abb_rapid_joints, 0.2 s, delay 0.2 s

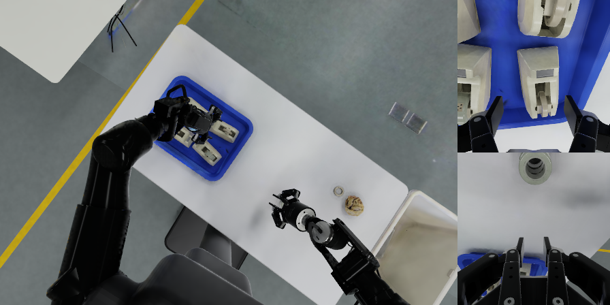R joints 70 -20 -23 79 49 -14 -23, 282 -64 128, -6 42 -91, -99 -14 0, 29. L joints -73 20 50 -53 114 13 -25, 377 259 84, 15 -28 -95, 99 4 15, 71. Camera 306 148 1003, 3 2 -100, 56 -83 0
T_ROB_R: MoveAbsJ [69.5,-20.2,-23.2,79.0,49.0,-14.2,-23.2], vmax, fine, tool0;
T_ROB_R: g_MoveTo 29.0;
T_ROB_L: MoveAbsJ [-73.5,19.6,50.0,-52.6,114.4,12.6,-24.7], vmax, fine, tool0;
T_ROB_L: g_MoveTo 71.1;

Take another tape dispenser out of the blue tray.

T_ROB_R: g_MoveTo 29.4;
T_ROB_L: MoveAbsJ [-72.9,18.3,50.2,-50.7,112.6,11.4,-23.7], vmax, fine, tool0;
T_ROB_L: g_MoveTo 72.4;
